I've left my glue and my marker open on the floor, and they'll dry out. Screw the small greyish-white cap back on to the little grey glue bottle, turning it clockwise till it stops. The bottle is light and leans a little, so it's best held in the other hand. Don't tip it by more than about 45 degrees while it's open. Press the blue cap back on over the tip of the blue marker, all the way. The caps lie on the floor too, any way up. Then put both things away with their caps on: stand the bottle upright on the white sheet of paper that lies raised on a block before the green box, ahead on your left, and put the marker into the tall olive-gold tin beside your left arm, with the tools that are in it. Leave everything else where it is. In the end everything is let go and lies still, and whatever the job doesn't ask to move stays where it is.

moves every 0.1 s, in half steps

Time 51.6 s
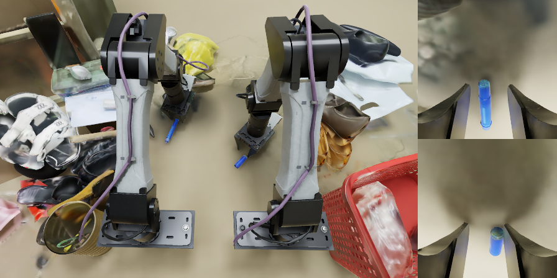C560 R530680345499600499573500432038 L472680378505598517594501465041

R477502448445492549500 L487516483
R480504450455494540500 L487516483
R480506450467496530500 L487514483
R480506450475496522500 L486514481
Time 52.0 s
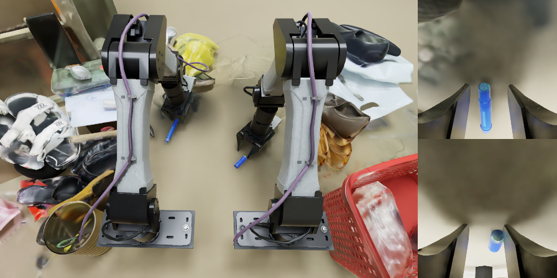C560 R530681344486598487574501433038 L472681378505598517594501465041

R481504453478496517500 L487512483
R484504459479498514500 L487510483
R487504462480498512500 L487510483
R488504464482500511500 L486510481
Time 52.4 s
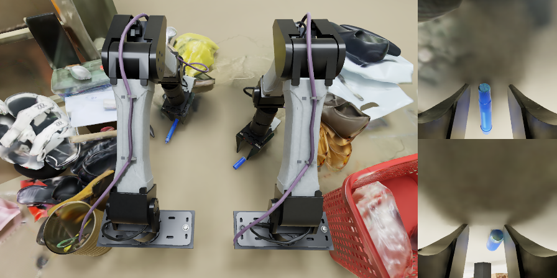C560 R529681343485598485574501433038 L472681377505598517594501466041

R488504464482500511500 L487508483
R490504463482500511500 L490506486
R491504467484498511500 L492506488
R495502474489498505500 L492506486
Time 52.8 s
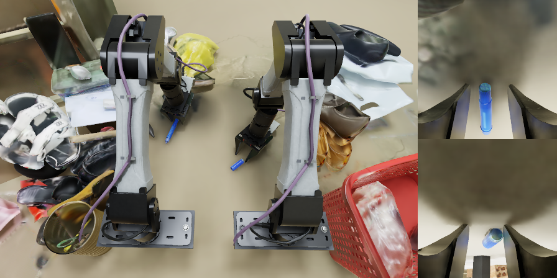C560 R528682340481596480575501434038 L472682377507598517594499466041

R499502482492500502500 L492506488
R501502489 L492506488
R502502491 L492506488
R502502493 L492506488
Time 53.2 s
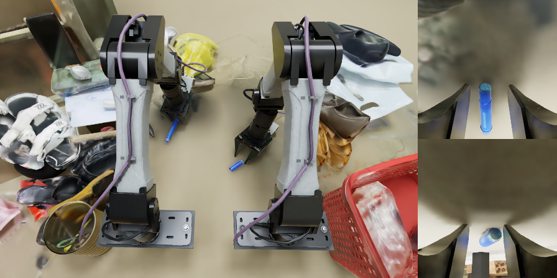C560 R527682339480595478575501434038 L472682377507598517594499466041

R503502495 L492506488
R503502497 L492506488
L492506488
L492506488
R506496490503504497509 L490496486
R508490483505508495509 L486486485497496503500
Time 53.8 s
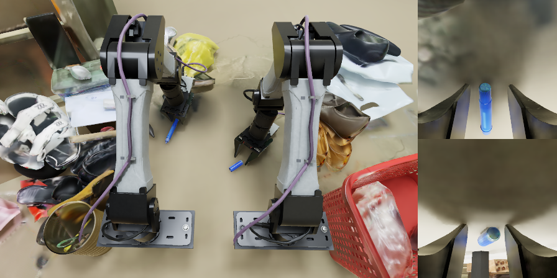C560 R527682337479595476574500433043 L472682377507598517594499466041

R501490481511518487506 L486486485
R496488499521524479500 L487486489
R494486524531528477500 L489486491
R495486549534522480500 L490486493
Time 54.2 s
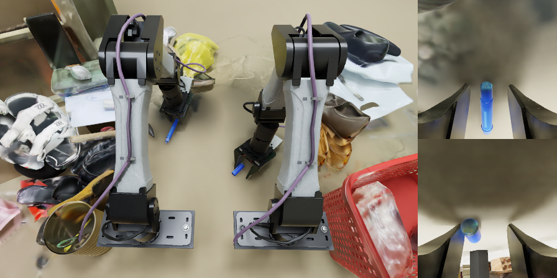C560 R527682326483595475568493427046 L471682377507598517594499467041

R492488558536524481500 L490488493
R490490561536526481500 L492492494
R489490557538528479500 L495492497
R492494558535522484500 L498496499
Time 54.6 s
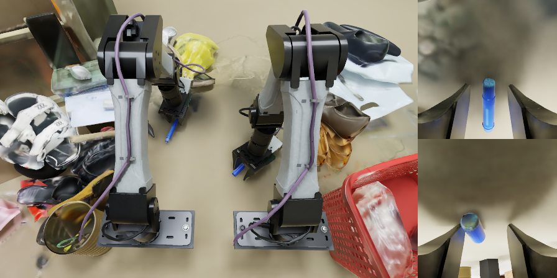C560 R525682326488598482560492421046 L470682376506598516595499467041

R494498560530516489500 L498500499
R499498563527510492500
R499498563525508493500
R498498561525506493500
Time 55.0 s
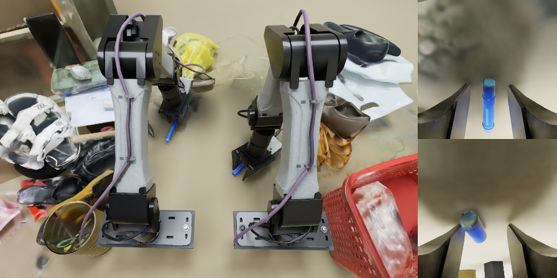C560 R525682325489598483557492419046 L470682376506598516595499467041

R498498561525506493500
R499498563527506492500
R499498563527504492500
R499498563527504492500
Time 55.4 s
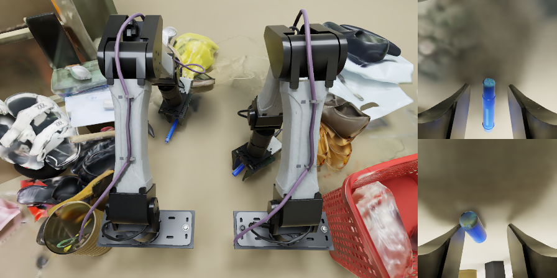C560 R525682325489598483557492418046 L470682376506598516595499467041

R500498560525504493500
R500498560525504493500
R500498560525504493500
R498498561527504492500
R499498563527504494500
R500498560527504492500
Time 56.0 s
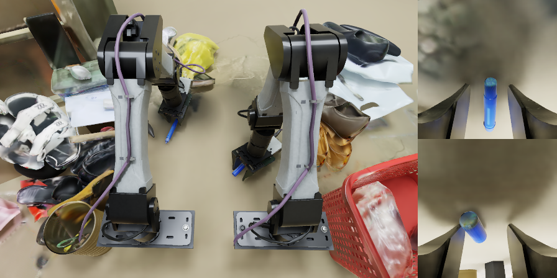C560 R525682325489598483557492418046 L470682376505599516595500468041

R500498560525504493500
R500500500500500500500 L500500500
hold
R499500504
R499500504
R500492508502498501500
R499486511503494503500
R499486517505486509500
R499486525506480513500
R500488529506482513500
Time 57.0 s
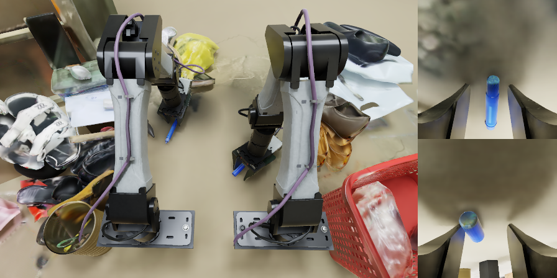C560 R526681325489598482561492421046 L469682375504599516595501468041

R496490530506482515500 L505500505
R492490525505482517500 L508500506
R489490522505484517500 L508500506
R489490522504488515500 L508500506
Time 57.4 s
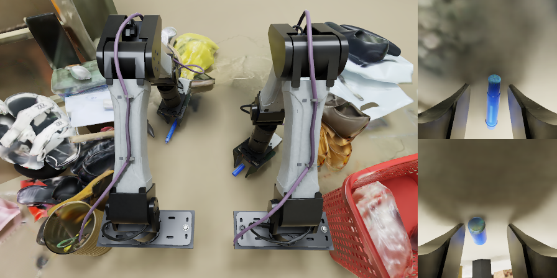C560 R527682328486597481568496427046 L469682375504599515595501468041

R489492522506490513500 L508500506
R489496520505494511500 L505500505
R491500519505496511500 L505500505
R491500519505498509500 L504500505
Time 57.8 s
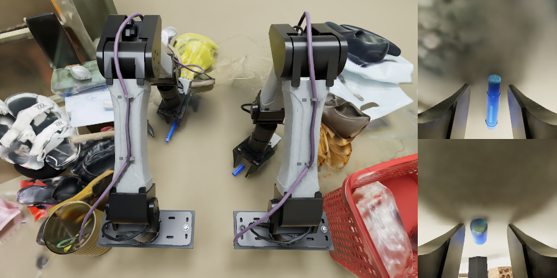C560 R526682328484597480571497429046 L469682375504599515595501468041

R491498519506500507500 L504500505
R493498519507500504500 L504500505
R493498519507500504500 L504500505
R493498519507500504500 L503500503
R493498519507500504500
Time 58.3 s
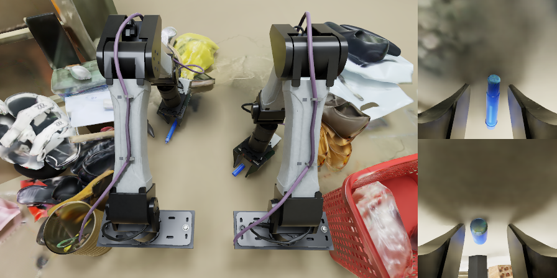C560 R526682328483596480571498429046 L469682375504599515595501468041

R493498519507500504500
R493498519507500504500
R494498516507500504500
R496498516505500503500
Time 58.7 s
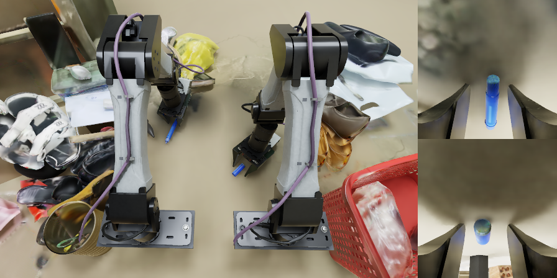C560 R526682329482596481571499429046 L469682375505599515595500468041

R497498511
R498498509
hold
hold
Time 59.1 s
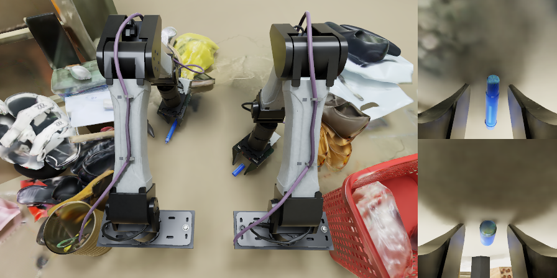C560 R526682330481597483571501429046 L469682375505599515595500468041

hold
L502502501
L504504501
R499498498500500500460 L504504501501500502460
R499498498500500500460 L504504501501500502460
R501498498500500500470 L504504499500500500476
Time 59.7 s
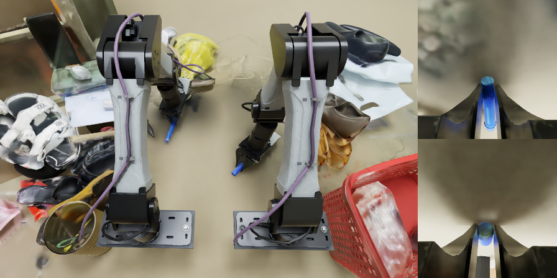C560 R526682330481597483571501429016 L469682376505599516595501468013

R501498498500500500484 L504504499498500501487
R501498498500500500485 L503504497498500501487
R499498498500500500485 L503504497498500501487
R499486498 L503474495498488501490
R499474498500502500490 L498444494498474501490
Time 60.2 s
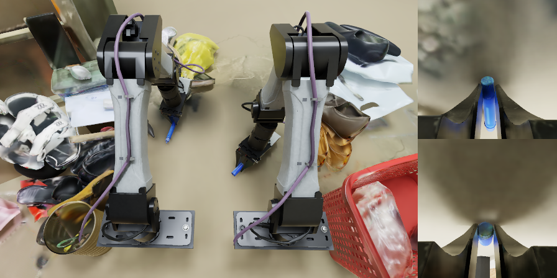C560 R526682330481597483571501429016 L469682375505599516595500470013

R499468498 L497432497500468500490
R499454498500506500490 L492414488501458502490
R499446496498508501490 L488404480502450501490
R496440493496510499490 L484412465501442502490
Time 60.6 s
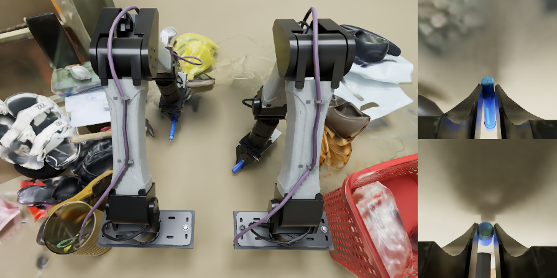C560 R526677332481597485571503429016 L471673374504598517599499487013

R493440491494510500490 L480422458499438502490
R487442489494514500490 L478432452499436502490
R484442488492516500490 L476436451497436505490
R480444489492518500490 L474434451499434504490
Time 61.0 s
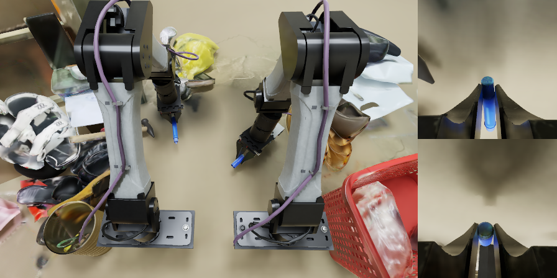C560 R525670333480597487568504426016 L471667368500599516599498510013

R474444491492518500490 L471432454501434504490
R471446492492520500490 L470434452501434504490
R469446492492520500490 L470434452501432504490
R471446492492520500490 L472438452499432504490
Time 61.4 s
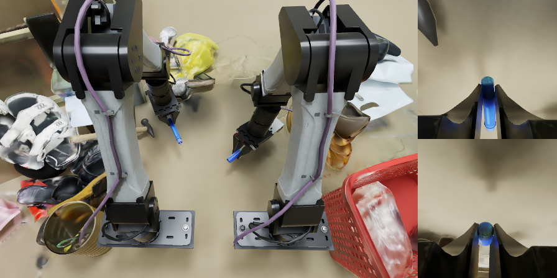C560 R521663334479597488562504422016 L470659361496599516591498541013

R471446494492522500490 L471438448499432504490
R472444495494522500490 L470440446497434505490
R470444498494522500490 L472440444497434505490
R471444500494520500490 L472442444497434505490
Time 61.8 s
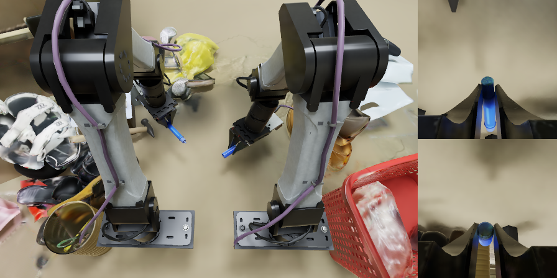C560 R517656334478597489556503417016 L468653355492599514576497565013

R471444500494520500490 L473442441497434505490
R470444504496522499490 L472444437497432505490
R470442511498522501490 L472444437497432505490
R470440513498522501490 L471446435495434505490
